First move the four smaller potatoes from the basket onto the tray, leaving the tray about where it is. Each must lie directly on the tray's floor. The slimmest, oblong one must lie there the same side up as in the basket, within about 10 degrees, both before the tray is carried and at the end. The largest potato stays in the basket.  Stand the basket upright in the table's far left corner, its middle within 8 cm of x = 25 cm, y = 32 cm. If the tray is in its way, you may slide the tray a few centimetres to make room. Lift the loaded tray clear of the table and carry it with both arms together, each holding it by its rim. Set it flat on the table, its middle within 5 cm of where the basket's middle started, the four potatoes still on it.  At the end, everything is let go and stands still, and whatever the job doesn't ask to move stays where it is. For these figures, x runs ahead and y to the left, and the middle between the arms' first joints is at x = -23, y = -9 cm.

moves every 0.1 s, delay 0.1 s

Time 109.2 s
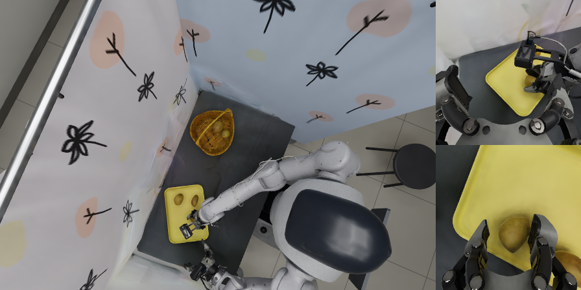C584 R466834179457578455442514580064e559767247 L469788162424530558561503579121e593772126

R504487508500502501500
R507484512500504501500
R512484526502510503500
R517486540505515505500e525524535
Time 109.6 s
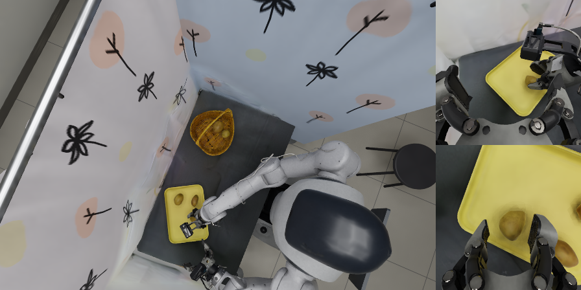C584 R468827185451578460449511585064e564772253 L469788162424530558561503579121e593772126

R523493547506519506500e530524535
R524498550508522507500
R527498549508523506500
R527495547508522506500
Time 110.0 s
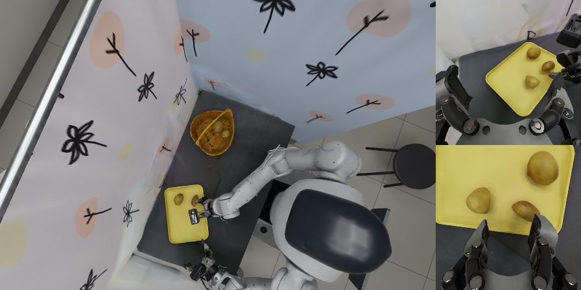C584 R474824204436576484475499597064e573780263 L469788162424530558561503579121e593772126

R525492549508522506500
R525492551508522506500e528512503
R523491556509522505500e530512498
R524493558508523503500
